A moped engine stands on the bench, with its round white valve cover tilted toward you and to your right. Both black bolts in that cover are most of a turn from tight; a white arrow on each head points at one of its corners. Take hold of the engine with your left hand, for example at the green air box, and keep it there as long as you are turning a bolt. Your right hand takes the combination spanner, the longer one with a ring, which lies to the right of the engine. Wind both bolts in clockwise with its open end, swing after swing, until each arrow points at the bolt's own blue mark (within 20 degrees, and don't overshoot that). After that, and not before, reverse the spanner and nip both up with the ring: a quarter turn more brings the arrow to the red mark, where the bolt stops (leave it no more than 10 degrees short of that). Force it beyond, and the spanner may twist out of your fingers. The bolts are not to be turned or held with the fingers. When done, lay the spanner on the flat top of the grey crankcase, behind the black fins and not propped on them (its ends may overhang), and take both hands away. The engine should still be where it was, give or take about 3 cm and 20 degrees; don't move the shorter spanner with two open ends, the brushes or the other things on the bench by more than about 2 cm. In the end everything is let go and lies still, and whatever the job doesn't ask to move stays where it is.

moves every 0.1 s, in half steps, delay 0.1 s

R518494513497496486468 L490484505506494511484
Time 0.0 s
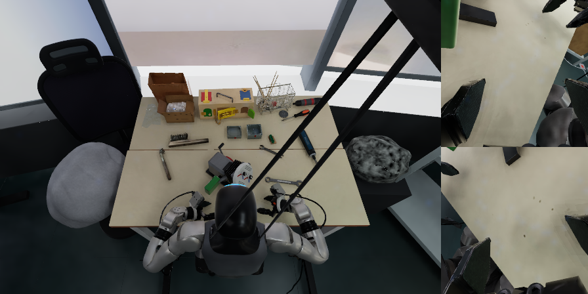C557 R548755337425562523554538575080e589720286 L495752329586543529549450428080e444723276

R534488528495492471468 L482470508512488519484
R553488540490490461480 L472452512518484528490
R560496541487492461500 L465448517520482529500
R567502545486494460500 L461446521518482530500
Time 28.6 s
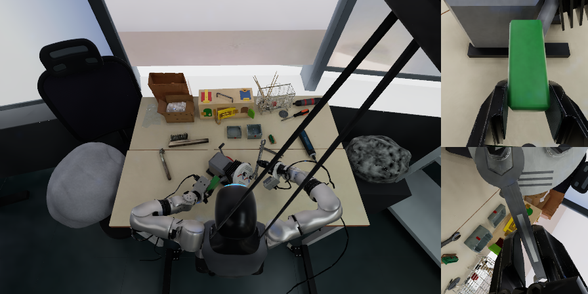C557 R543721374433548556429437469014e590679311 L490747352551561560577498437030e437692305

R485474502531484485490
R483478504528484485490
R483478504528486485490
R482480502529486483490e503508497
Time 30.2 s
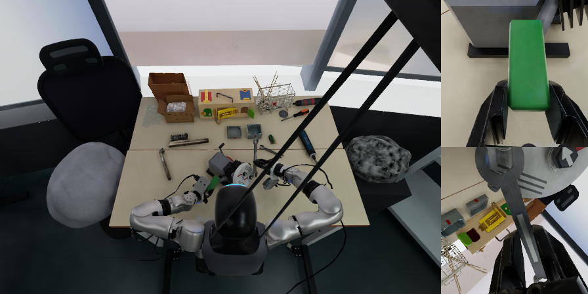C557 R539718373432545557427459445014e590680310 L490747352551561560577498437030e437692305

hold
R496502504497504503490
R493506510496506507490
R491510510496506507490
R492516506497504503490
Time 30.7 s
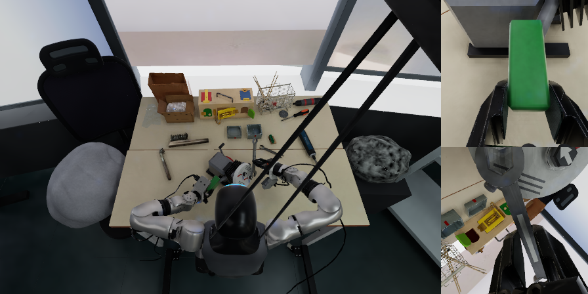C557 R537718374431544558427458446014e590681311 L490747352551561560577498437030e437692305

R494516497
R495520490
R498520485
R499520483
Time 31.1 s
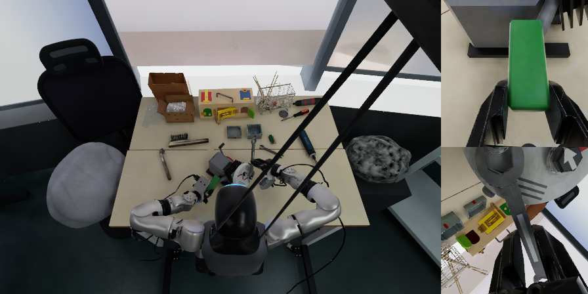C557 R536720374431543559427457446014e590681313 L490747352551561560577498437030e437692305

R501518487492504503490
R504518490489506506490
R511520500478512515490
R516520504470516521490
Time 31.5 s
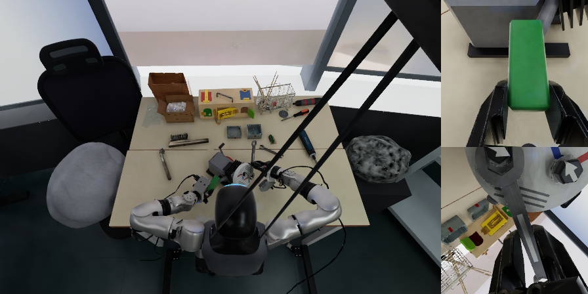C557 R536722373432544559427454450014e590682312 L490747352551561560577498437030e437692305

R517522505464520527490
R519522503464520527490
R516524501463520528490
R516526501463520528490
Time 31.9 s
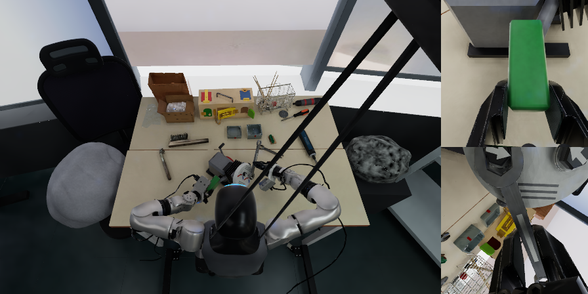C557 R539724374433544559430437467014e590683313 L490747352551561560577498437030e437692305

R515526498462520530490
R514528497462520530490
R513528495462520530490
R511528494462520530490
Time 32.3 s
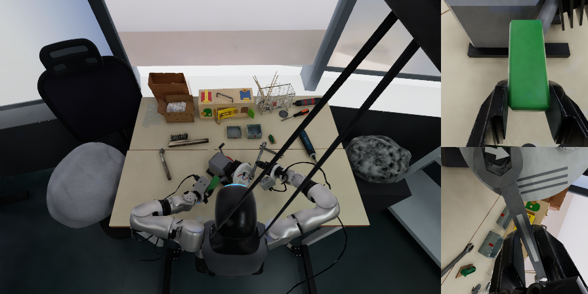C557 R543727376433545559438423489014e590684314 L490747352551561560577498437030e437692305

R510528493463520528490
R509528490462520530490
R508528488462518530490
R507528487463518531490
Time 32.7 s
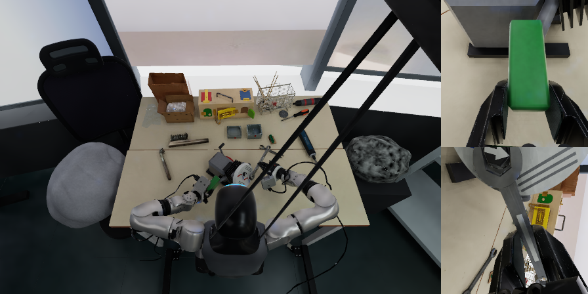C557 R545731376434546559450414511014e590685315 L490747352551561560577498437030e437692305

R505526486463520531490
R504526484463520531490
R502526483463520531490
R499524483463518531490
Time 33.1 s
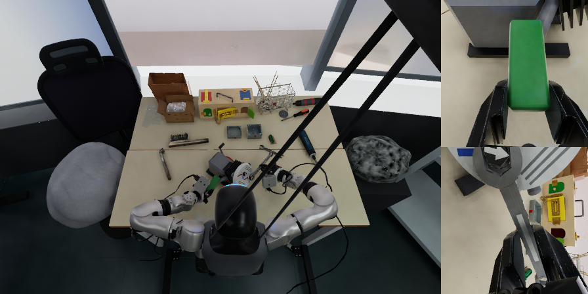C557 R548736375434547559467412533014e590687315 L490747352551561560577498437030e437692305

R498524482463518531490
R496522480463518531490
R496522478463520531490e507518493
R495520476463520531490e507518490
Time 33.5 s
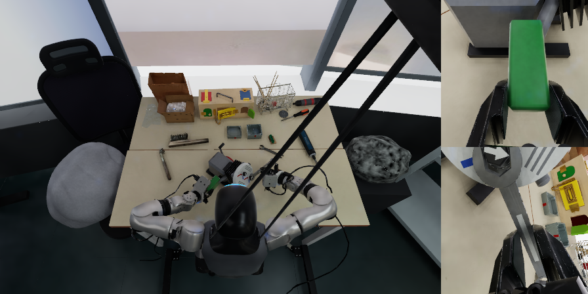C557 R549740373434548557485417553014e590689316 L490747352551561560578498437030e437692305

R491516478466518531490
R492516479467518530490
R491512481471516528490
R491508483475514524490
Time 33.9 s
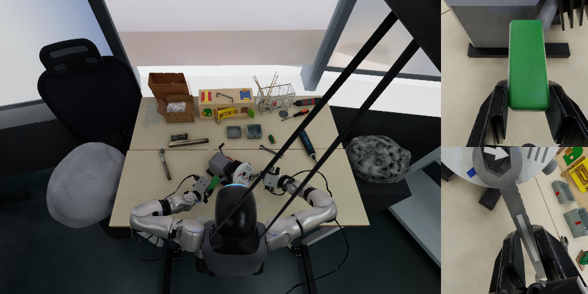C557 R549744370434549556504427569014e591691315 L490747352551561560578498437030e437692305

R494502492492504512490
R496496499503496503490
R503496506513490495490
R507498507514488491490
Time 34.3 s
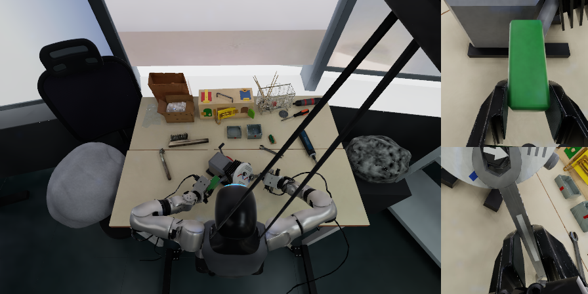C557 R549745370433549556509430571014e591692315 L490747352551561560578498437030e437692305

R516500509515488489490
R520500508515488489490
R517484505521484486490
R516472501526480481490
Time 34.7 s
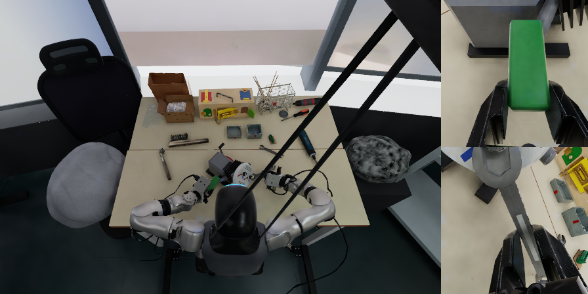C557 R552745373433548557499423564014e590692316 L490747352551561560578498437030e437692305

R510464501530478476490
R507462504532478475490
R499466504532476475490
R493470505532476475490
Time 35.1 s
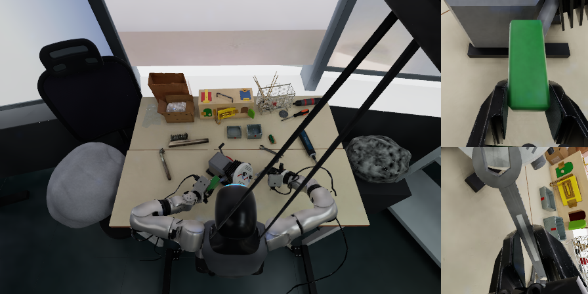C557 R554738374434548558479414547014e591690314 L490747352551561560578498437030e437692305

R489472506532476475490
R489470506532478475490
R487470505532478475490
R486470503532478475490
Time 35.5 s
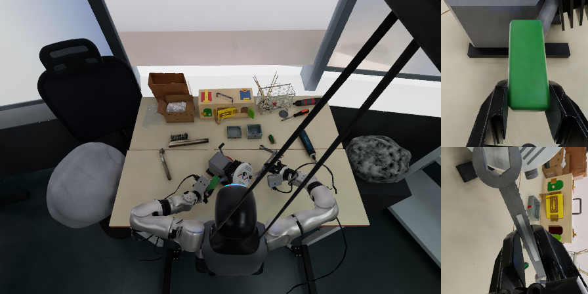C557 R552733376433547558460412526014e591687314 L490747352551561560578498437030e437692305

R483470501532478475490
R483470498534478475490
R481470497534478475490
R480472495533478473490
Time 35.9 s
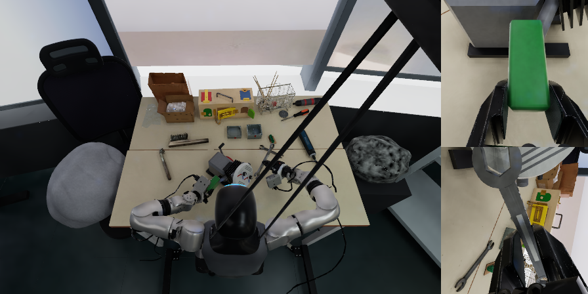C557 R550728377433546558444417502014e591685313 L490747352551561560578498437030e437692305

R479472494533478473490
R477472492533478473490
R477476490533478473490
R475476488533478473490
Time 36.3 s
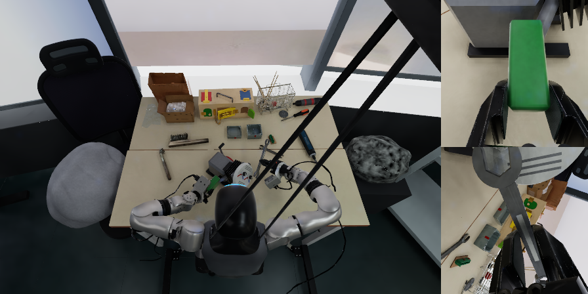C557 R546723376433545559433429478014e591684311 L490747352551561560578498437030e437692305

R477478487533478473490
R475478485533478473490
R477482484533478470490
R475484483533478470490
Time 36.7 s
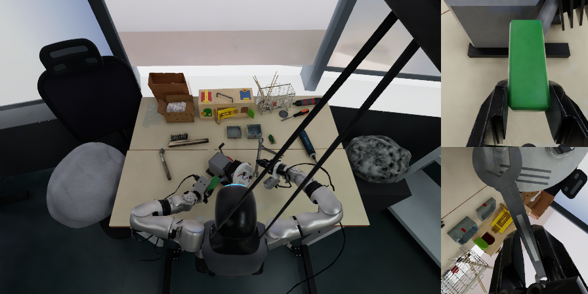C557 R542719374432544558428447456014e591682310 L490747352551561560578498437030e437692305

R475486480534478472490
R476486478533478473490
R476488478532480475490
R479492481529484478490
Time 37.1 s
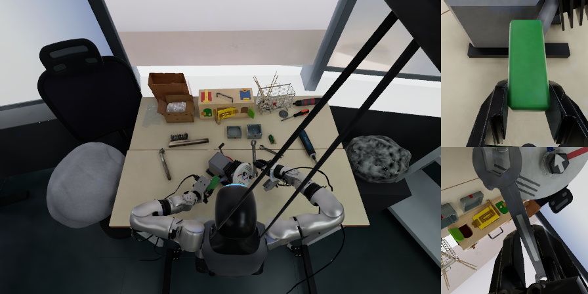C557 R537716370431544558428469438014e592681308 L490747352551561560578498437030e437692305

R484496482523486481490
R491498489514492488490
R493500493511494491490
R493500493512494490490
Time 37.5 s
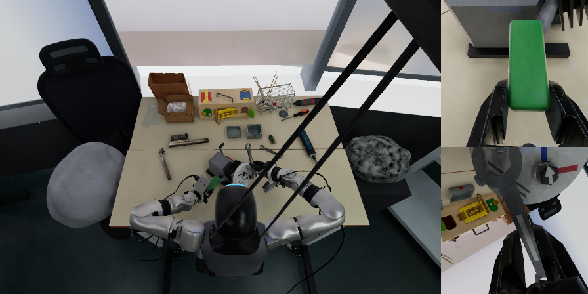C557 R535715368430543558431484429014e592681307 L490747352551561560578498437030e437692305

R488500492515492487490
R488502489515492487490
R490502491512494490490
R494502495508496494490
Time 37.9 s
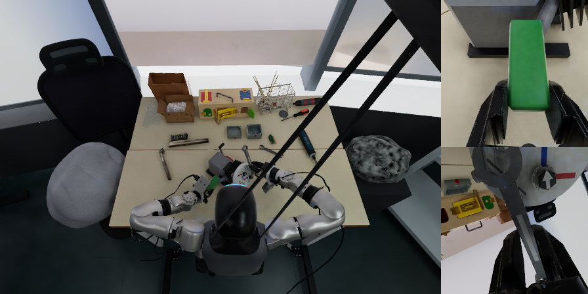C557 R533715367430543558434494425014e592681307 L490747352551561560578498437030e437692305

hold
hold
R501504499
R501506499
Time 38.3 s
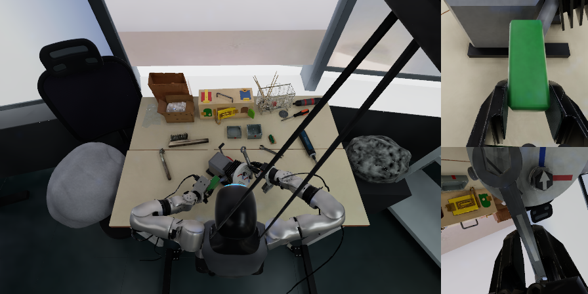C557 R532714366430542558435498424014e592681307 L490747352551561560578498437030e437692305

R501504499
R501504499
hold
hold
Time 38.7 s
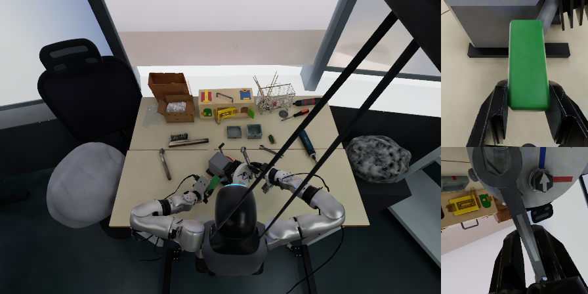C557 R532715366430542558435498424014e592681307 L490747352551561560578498437030e437692305

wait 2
R495504506
R488506510499502501490
R485510511
R491512510
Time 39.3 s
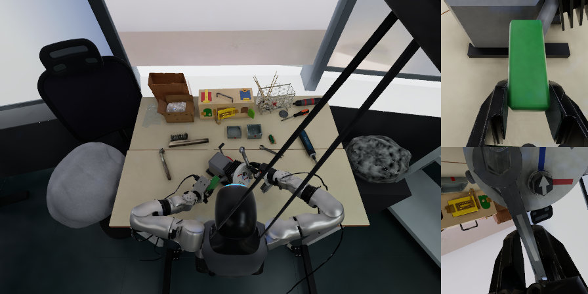C557 R530716367430543558435498424014e591682309 L490747352551561560578498437030e437692305

R496516504
R500516497
R503516494
R502516491
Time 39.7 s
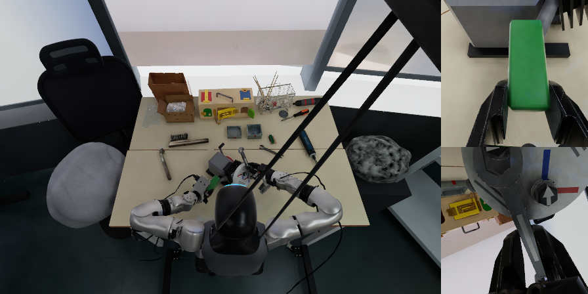C557 R530718367431542558434497425014e591683311 L490747352551561560578498437030e437692305

R504514496496502504490
R507508501493506507490
R512506508482512516490
R516504515471518522490
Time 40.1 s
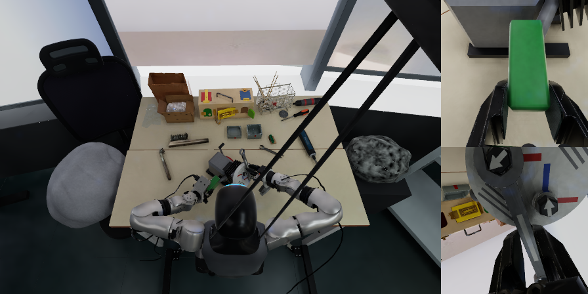C557 R531721366431542559433493426014e591683310 L490747352551561560578498437030e437692305

R519506518464522527490
R521508519463522528490
R519510518463522528490
R520512516463522528490
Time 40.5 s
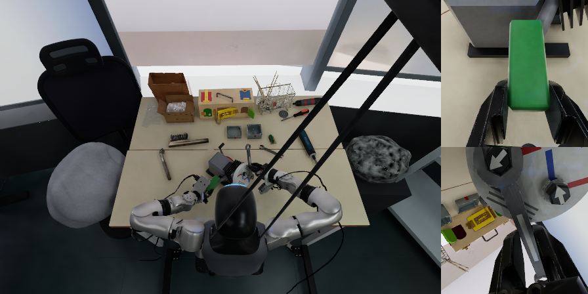C557 R534721370432543559428471438014e591684311 L490747352551561560578498437030e437692305

R519514515463522528490
R520514513463522528490
R519516512463524528490
R520518510464524530490
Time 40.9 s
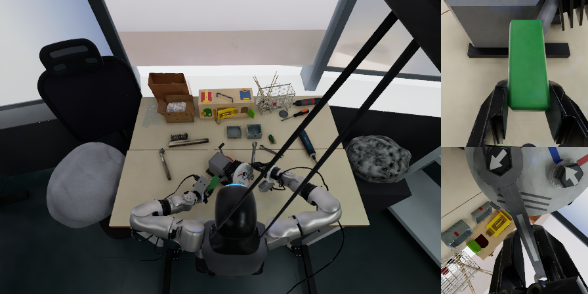C557 R537723372433544559427448455014e591684312 L490747352551561560578498437030e437692305

R519518509464524530490
R517520508463522531490
R517522505462522530490
R516522504462522530490
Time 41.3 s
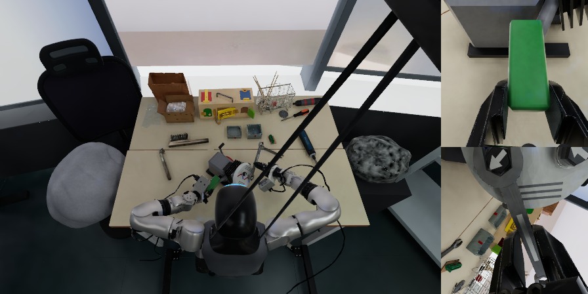C557 R541726374434545560432430478014e591685312 L490747352551561560578498437030e437692305

R514522502464522530490
R513522501464522530490
R513524498463522531490
R511524497463522531490
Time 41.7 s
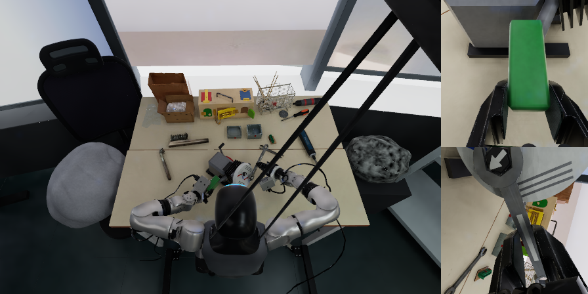C557 R544730375434546560443418501014e591686313 L490747352551561560578498437030e437692305

R510524495463522531490
R508524494463522531490
R507524493463522531490
R505524491463522531490
